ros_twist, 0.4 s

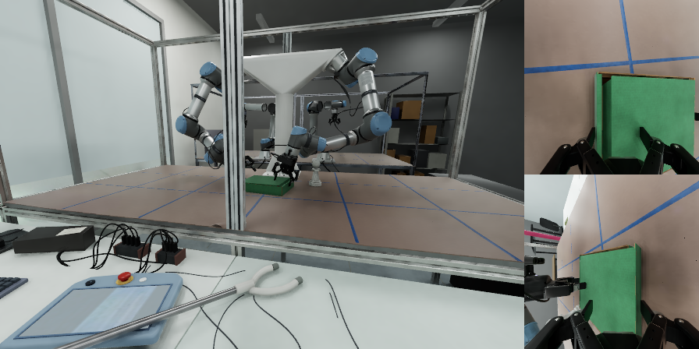R 432 -121 69, 13 70 -71, -12 -70 -71, 88. L 464 70 43, -5 -29 -95, -17 -94 30, 88. Camera 1688 256 341, -95 -23 -20, -24 97 0

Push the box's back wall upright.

right_twist: {linear: {x: 0.001, y: 0.010, z: 0.003}, angular: {x: 0.00, y: 0.00, z: 0.00}}
right_gripper: {position: 0.088}
left_twist: {linear: {x: 0.001, y: 0.000, z: 0.001}, angular: {x: 0.00, y: 0.00, z: 0.00}}
left_gripper: {position: 0.087}
